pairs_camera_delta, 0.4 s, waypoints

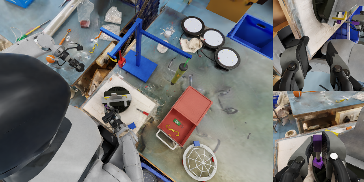R -187 97 852, -58 -77 27, 82 -55 18, 13. L -362 -144 904, 67 59 44, 40 21 -89, 24. Camera 992, 0 -31 -95

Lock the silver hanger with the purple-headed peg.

R: position x=-4 y=-3 z=+2 rotation rx=+0.3 ry=-0.1 rz=+0.0 grip=-13 | L: position x=+0 y=+0 z=+0 rotation rx=+0.0 ry=-0.2 rz=+0.1 grip=-1
